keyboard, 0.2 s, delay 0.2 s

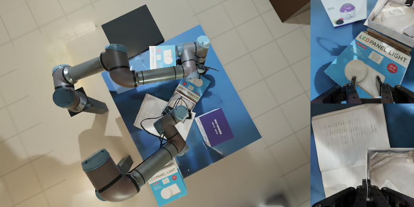R 123 1336 36, -4 100 -6, 54 7 84, 3. L 281 1360 315, 2 88 -47, -100 1 -3, 45. Camera 1420, 0 100 10, 100 0 0

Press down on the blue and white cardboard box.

R> x3 L> x1
